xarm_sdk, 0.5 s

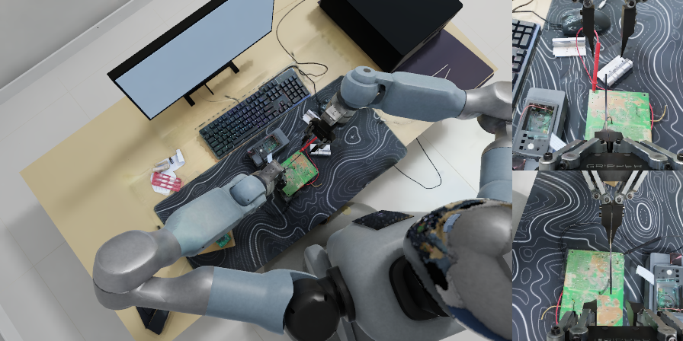R 363 8 189, -20 44 -88, 92 40 0, 32. L 326 97 163, 21 -50 -84, -92 -39 0, 2. Camera 165 255 1277, 17 -6 -98, -34 -94 0
right.set_servo_cartesian([363.0, 8.1, 188.7, -179.8, -28.7, 113.7])
right.set_gripper_position(264)
left.set_servo_cartesian([326.4, 97.2, 163.3, -179.9, -32.7, -66.8])
left.set_gripper_position(14)

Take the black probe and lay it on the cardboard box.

right.set_servo_cartesian([389.0, -45.3, 249.5, -180.2, -28.1, 113.8])
right.set_gripper_position(489)
left.set_servo_cartesian([274.3, 219.0, 173.5, -180.2, -32.6, -64.4])
left.set_gripper_position(0)
